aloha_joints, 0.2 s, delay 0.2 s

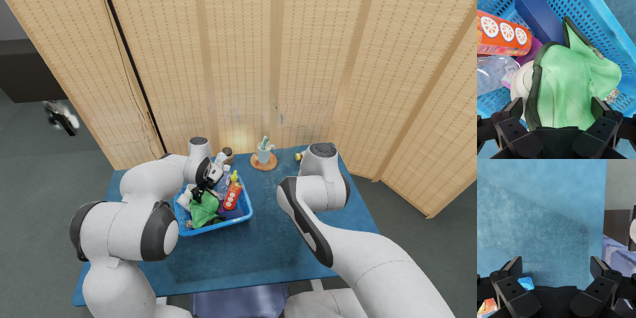R joints 0 -41 0 -153 -1 113 45, 333 -250 315, 3 -1 -100, -100 -1 -3, 85. L joints -9 11 -4 -124 4 129 60, 519 135 161, -10 6 -99, -85 51 12, 85. Camera -83 -13 1096, 66 -2 -76, -6 -100 -3
[-0.160, 0.193, -0.075, -2.161, 0.065, 2.244, 1.046, 1.00, 0.002, -0.720, -0.003, -2.677, -0.013, 1.979, 0.793, 1.00]

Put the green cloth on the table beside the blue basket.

[-0.162, 0.217, -0.071, -2.190, 0.071, 2.304, 1.018, 1.00, 0.002, -0.720, -0.003, -2.677, -0.013, 1.979, 0.793, 1.00]
